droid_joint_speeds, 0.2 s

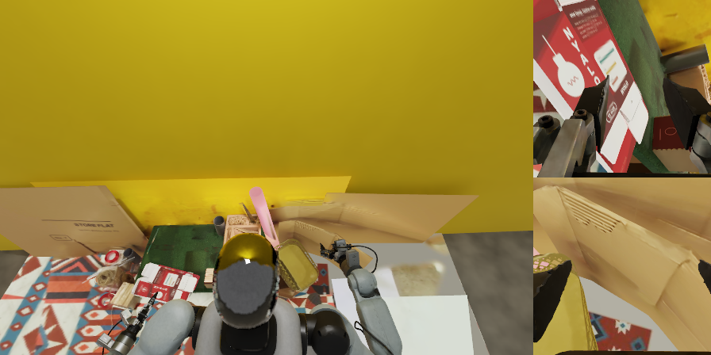R joints -100 44 55 128 47 -35 -5, 421 -324 174, 79 23 -57, 28 -96 0, 92. L joints -42 55 123 -92 -103 6 53, 145 484 77, 93 -19 -32, 20 -47 86, 40. Camera -101 -47 1322, 62 4 -79, 6 -100 0

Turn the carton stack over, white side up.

[0.00, 0.00, 0.00, 0.00, 0.00, 0.00, 0.00, 0.00, -0.24, 0.28, 0.25, 0.29, -0.25, 0.16, 0.46, 0.57]
